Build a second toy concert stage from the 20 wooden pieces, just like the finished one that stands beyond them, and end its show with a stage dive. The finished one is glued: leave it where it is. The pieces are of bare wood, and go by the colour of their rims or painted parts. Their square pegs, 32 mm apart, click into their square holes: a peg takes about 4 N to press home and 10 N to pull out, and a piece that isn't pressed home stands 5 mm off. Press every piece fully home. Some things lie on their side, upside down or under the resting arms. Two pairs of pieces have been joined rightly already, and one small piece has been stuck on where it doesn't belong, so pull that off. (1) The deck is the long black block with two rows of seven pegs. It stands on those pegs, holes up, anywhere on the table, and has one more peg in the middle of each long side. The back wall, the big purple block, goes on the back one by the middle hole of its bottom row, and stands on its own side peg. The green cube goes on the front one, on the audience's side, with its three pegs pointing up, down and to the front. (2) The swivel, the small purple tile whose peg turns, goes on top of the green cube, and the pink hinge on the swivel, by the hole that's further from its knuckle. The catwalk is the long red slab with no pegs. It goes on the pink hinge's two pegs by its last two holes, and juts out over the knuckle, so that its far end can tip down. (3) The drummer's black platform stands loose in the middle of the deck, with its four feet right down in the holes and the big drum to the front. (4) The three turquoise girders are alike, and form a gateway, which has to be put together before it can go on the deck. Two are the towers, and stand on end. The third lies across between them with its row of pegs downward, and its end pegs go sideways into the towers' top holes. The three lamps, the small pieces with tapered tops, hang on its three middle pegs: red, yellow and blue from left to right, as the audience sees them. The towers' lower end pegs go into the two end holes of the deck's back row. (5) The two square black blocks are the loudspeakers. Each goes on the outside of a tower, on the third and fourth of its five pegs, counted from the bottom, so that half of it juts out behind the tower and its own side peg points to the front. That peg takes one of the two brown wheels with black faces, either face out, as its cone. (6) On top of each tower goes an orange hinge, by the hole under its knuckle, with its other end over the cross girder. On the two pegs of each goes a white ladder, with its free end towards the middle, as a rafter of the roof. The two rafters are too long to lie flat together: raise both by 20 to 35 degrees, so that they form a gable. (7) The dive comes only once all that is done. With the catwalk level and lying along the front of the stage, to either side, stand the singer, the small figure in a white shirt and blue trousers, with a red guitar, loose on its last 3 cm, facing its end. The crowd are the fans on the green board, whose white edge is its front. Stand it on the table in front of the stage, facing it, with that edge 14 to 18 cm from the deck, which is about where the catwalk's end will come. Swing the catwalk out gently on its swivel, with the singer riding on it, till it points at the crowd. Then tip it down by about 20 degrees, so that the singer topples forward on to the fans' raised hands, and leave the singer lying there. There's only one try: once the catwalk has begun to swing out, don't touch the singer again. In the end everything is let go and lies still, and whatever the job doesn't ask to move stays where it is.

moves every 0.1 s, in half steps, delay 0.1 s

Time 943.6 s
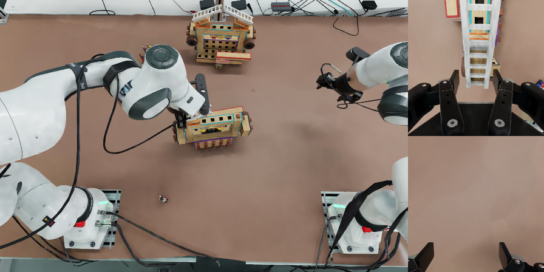C571 R613713369495596526586518451088e711634280 L475700337504600503516502401051e385590264

L498452496
L498458496
L498464496
L498470496
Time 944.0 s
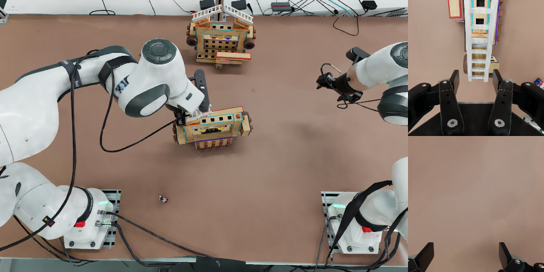C571 R613713369495596526586518451088e711634280 L475695337504600503516503401051e384590262

L500476494
L500480494
L500484494
L500484494
